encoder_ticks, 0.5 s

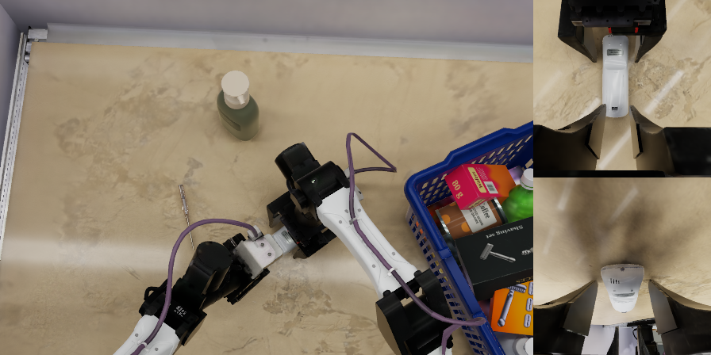R joints 34 145 126 -73 -8 85, 365 12 13, -10 10 -99, -78 -63 2, 70. L joints -32 87 41 3 14 13, 302 80 65, 48 -58 -66, -77 -64 0, 32. Camera 147 45 1287, 25 1 -97, 4 -100 0
2439,3696,3487,1220,1961,3011,70,1687,3036,2518,2083,2202,2191,32

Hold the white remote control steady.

2439,3698,3487,1220,1964,3014,17,1687,3036,2518,2083,2202,2191,31
